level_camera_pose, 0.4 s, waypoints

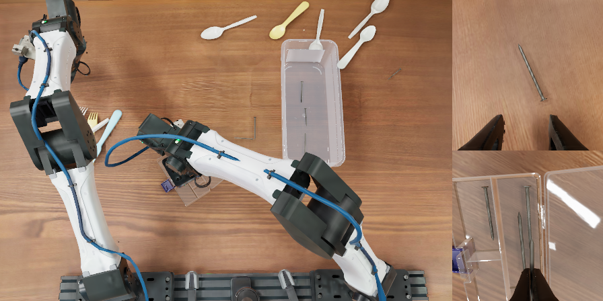R -85 852 229, -7 99 13, 86 -1 52, 2. L -431 859 469, -55 84 5, 17 5 98, 32. Camera 901, -1 95 30, 100 1 0
R479713307493599513586499552002 L392715367445584505517505598032

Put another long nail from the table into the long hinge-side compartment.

R478712308492599513586500551000 L390713368443582506514502599032
